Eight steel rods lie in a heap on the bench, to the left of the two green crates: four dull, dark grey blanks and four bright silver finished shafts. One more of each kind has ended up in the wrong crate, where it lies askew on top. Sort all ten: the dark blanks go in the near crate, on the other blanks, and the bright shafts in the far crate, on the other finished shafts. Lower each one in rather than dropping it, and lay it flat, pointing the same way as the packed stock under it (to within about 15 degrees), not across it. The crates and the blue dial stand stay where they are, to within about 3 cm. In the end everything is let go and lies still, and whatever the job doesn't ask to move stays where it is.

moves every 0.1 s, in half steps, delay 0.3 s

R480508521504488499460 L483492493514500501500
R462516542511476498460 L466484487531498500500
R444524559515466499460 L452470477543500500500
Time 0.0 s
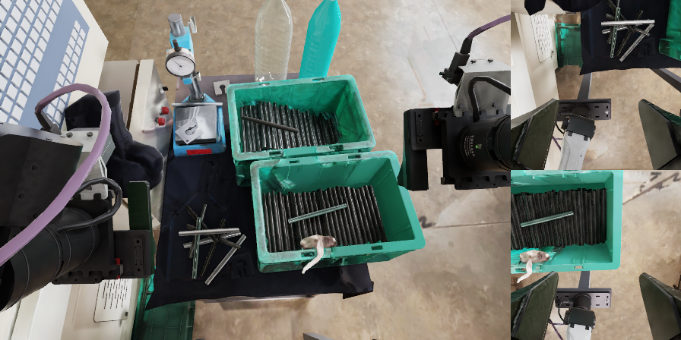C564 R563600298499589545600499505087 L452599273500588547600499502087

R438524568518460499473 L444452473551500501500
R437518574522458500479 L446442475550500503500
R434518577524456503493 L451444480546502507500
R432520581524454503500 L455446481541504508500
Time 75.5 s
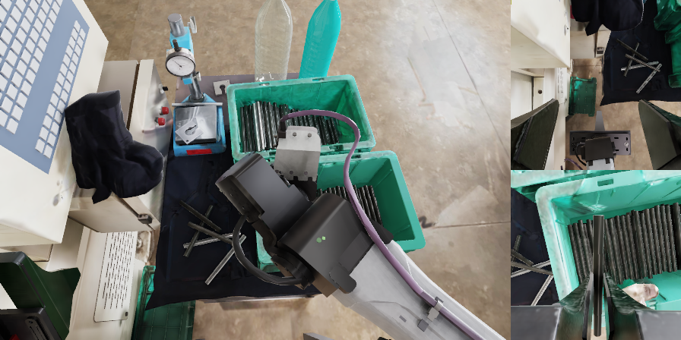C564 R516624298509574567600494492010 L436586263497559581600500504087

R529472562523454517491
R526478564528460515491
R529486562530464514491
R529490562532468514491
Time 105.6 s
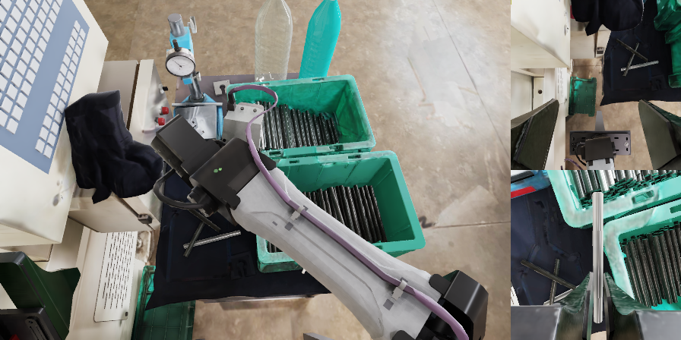C564 R494631315514576563598497482010 L436586263497559581600500504087

R498456595511462518491
R497458603513464517491
R494472607513464517491
R492486606512464514491
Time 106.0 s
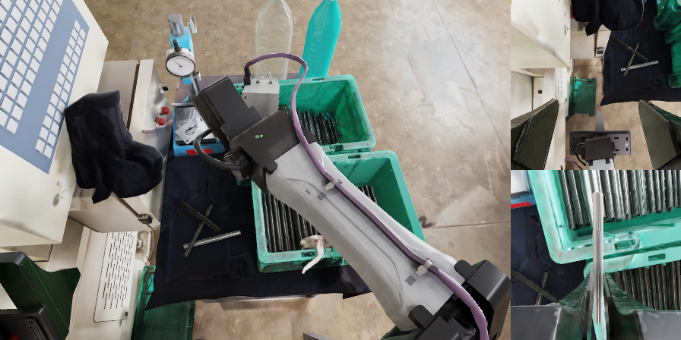C564 R503628328505577563600497495010 L436586263497559581600500504087

R494498605512470514491
R496500605515476515491
R498500607519480516491
R486490587519484516491
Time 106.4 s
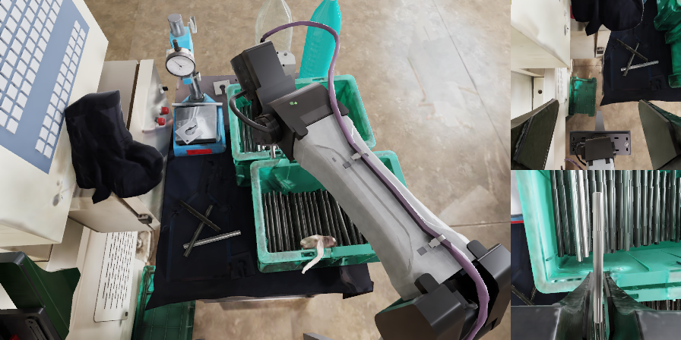C564 R508629338499578563600498504010 L436586263497559581600500504087

R487506571513488515491
R488522555508492512491
R485538546502494511491
R488552542498496510491
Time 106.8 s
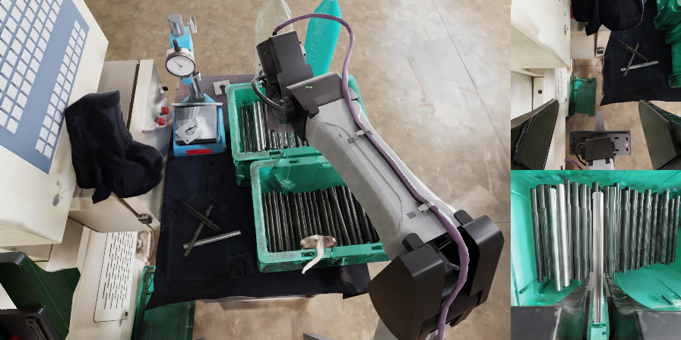C564 R513633347498578563600497507010 L436586263497559581600500504087

R481546533500494510491
R476534528502494511491
R475520526504492513491
R474516528506494513491
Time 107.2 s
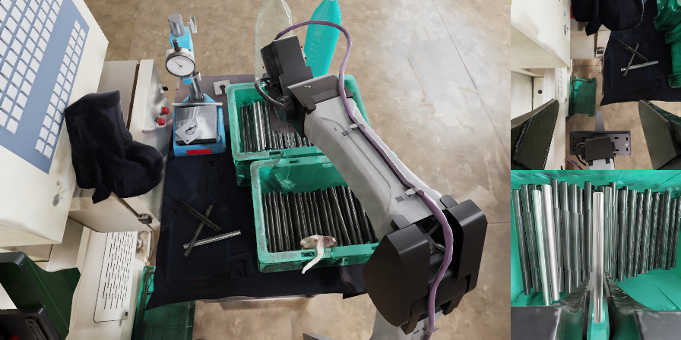C564 R515641349500581559600495507010 L436586263497559581600500504087

R474516528506494513491
R474518528506494513491
R474516528506494513491
R475514526506494513491
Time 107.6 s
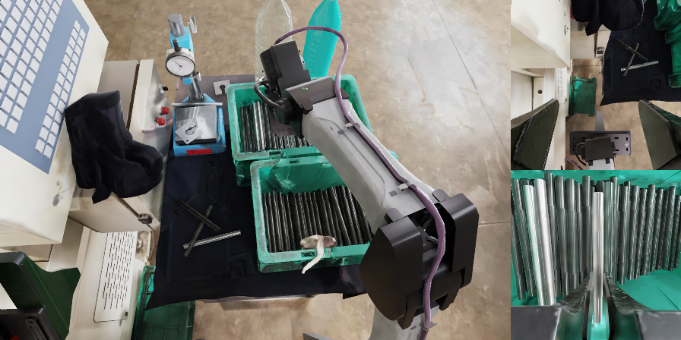C564 R515643348500582558600495507010 L436586263497559581600500504087

R477512526506494513491
R477512526506494513491
R477512526506494513514
R477510526506494513508
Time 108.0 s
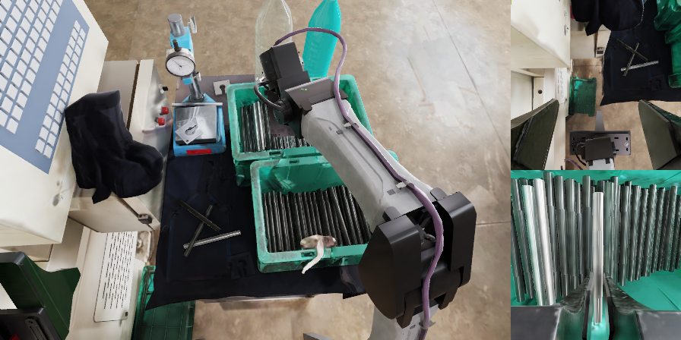C564 R515643349500582558600495507010 L436586263497559581600500504087

R479510525504494511506
R485506515503496507500
R490502510
R491502506
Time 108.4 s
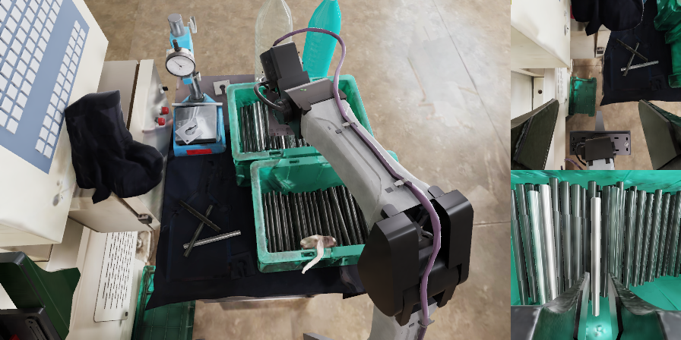C564 R513644351496581559600499508018 L436586263497559581600500504087

R491502504
R493490503504498503500
R493476503505500505500
R480456488505496507500
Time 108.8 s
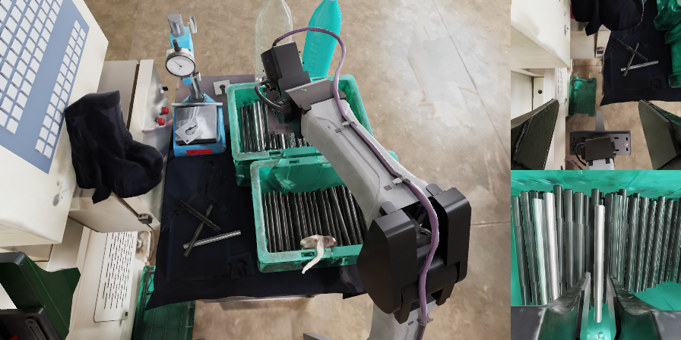C564 R513644352495580560600499509018 L436586263497559581600500504087

R468434476504494509500
R449422458506490513500
R437412443505488517500
R430408428506486520500
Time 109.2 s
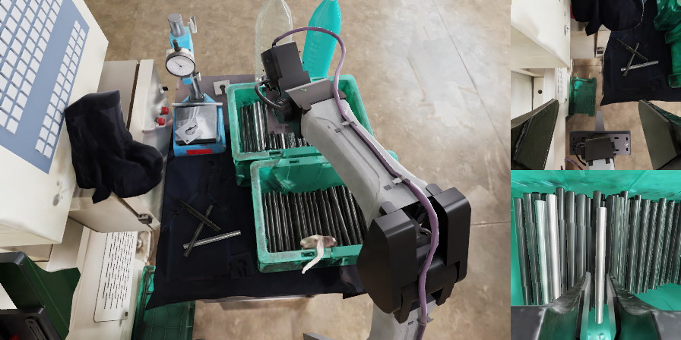C564 R512644352493580560599501510017 L436586263497559581600500504087

R430408419506486522500
R434418416506488522500
R434432416504488521500
R432444420502488523500
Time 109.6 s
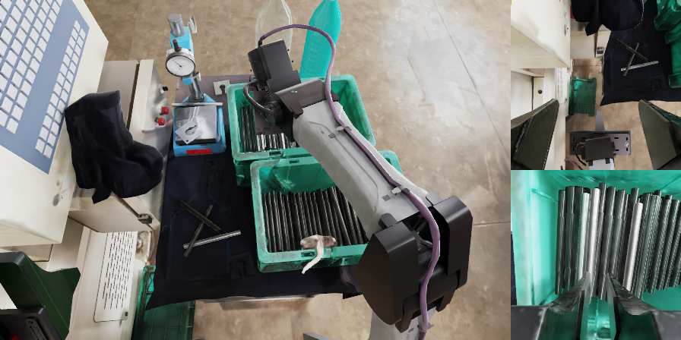C564 R501637346482578560598508518017 L436586263497559581600500504087

R429446425503486525500
R428442431507486528500
R423442434510486530500
R419444436514484533500
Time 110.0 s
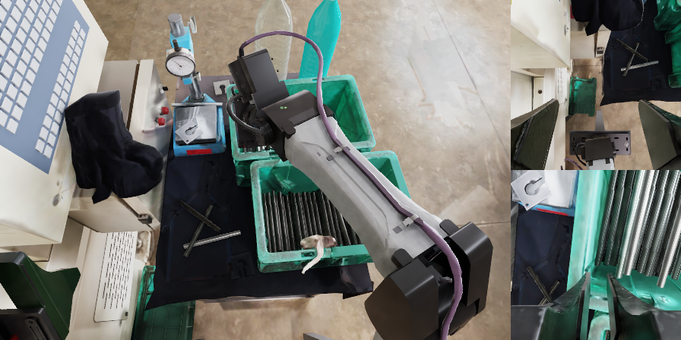C564 R491635335472577557595516526017 L436586263497559581600500504087

R416446439514482535500
R421460442514480535500
R425472445512478535500
R431482444510476532500
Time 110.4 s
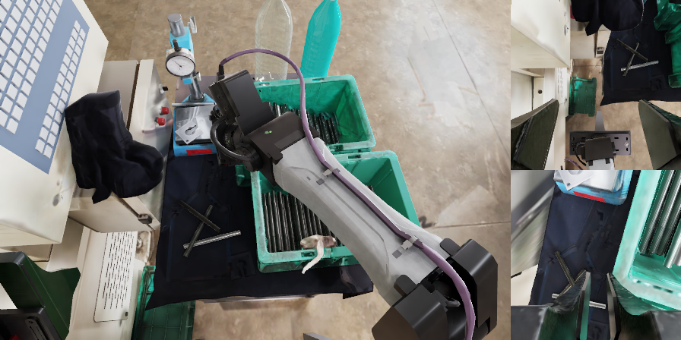C564 R479635326459574553590525535017 L436586263497559581600500504087

R437492447507472530500
R445498449505470525500
R450504450504468523500
R463518450501466515500
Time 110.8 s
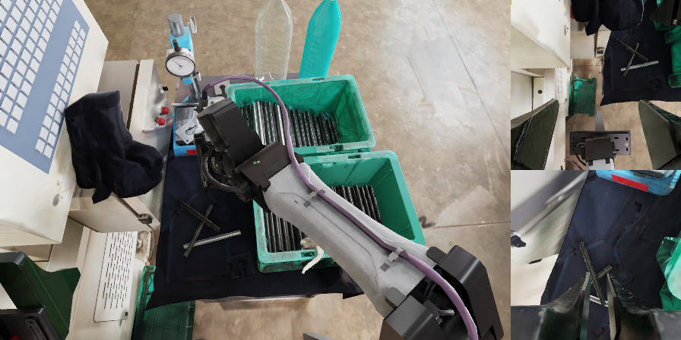C564 R469643316444570545581536546017 L436586263497559581600500504087

R473532450499464506500
R484550456493462497500
R494568456488462488500
R499552463490470490500
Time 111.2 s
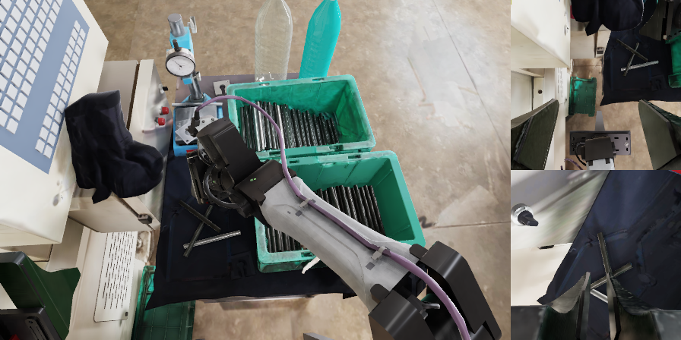C564 R465648311435567534572541556017 L436586263497559581600500504087

R503542476492472486500
R502530488492474486500
R501530494493474484500
R498524498494480489500
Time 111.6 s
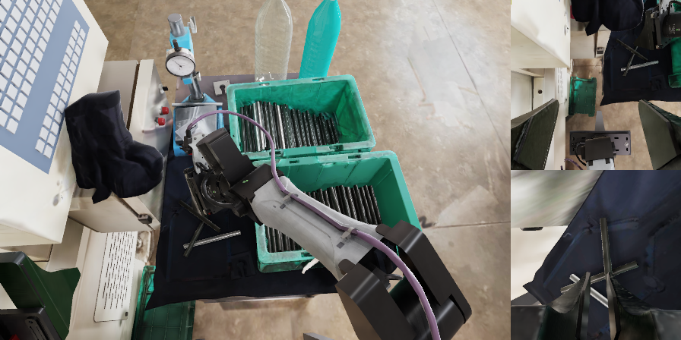C564 R465659307434572522566541563017 L436586263497559581600500504087

R498512500495488493500
R495498503497492495500
R495490507
R495490505
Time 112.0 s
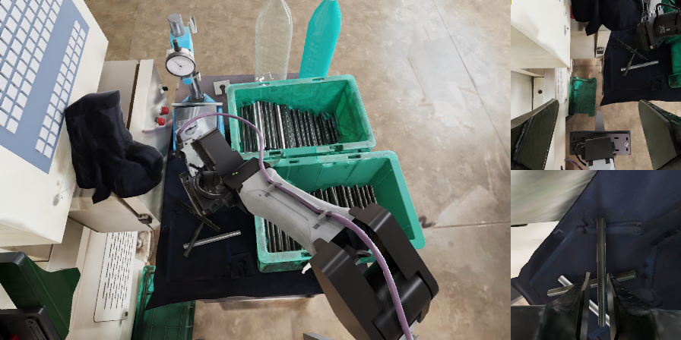C564 R463665308436576515562539569017 L436586263497559581600500504087

R497494504
R500496502
R500496502496500497500
R502494498
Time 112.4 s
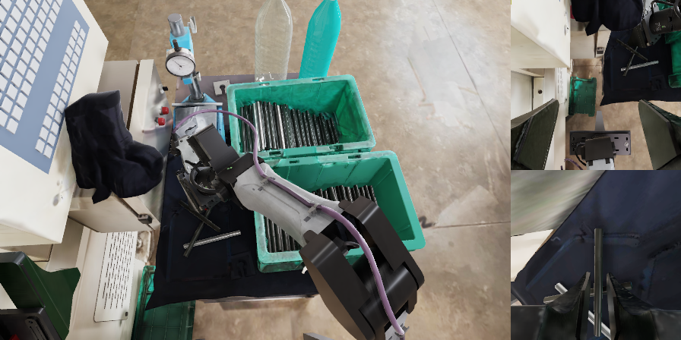C564 R460665311436575515560538570017 L436586263497559581600500504087

R505490497
R505488497
R505488497
R505488497
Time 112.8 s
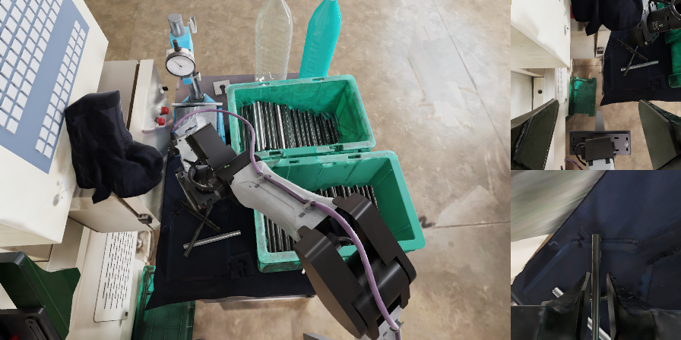C564 R460667312436576514561538570017 L436586263497559581600500504087

R505488497
R505488497
R505492495
R505494495
R503494496
R502492498
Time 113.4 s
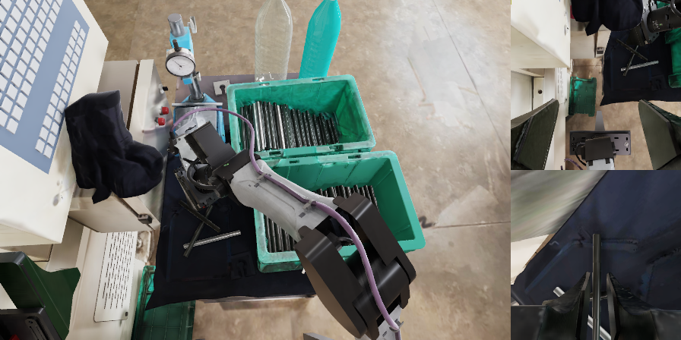C564 R460666312437576513561538570017 L436586263497559581600500504087

R500492500
R498492502
R498492502
R498492502
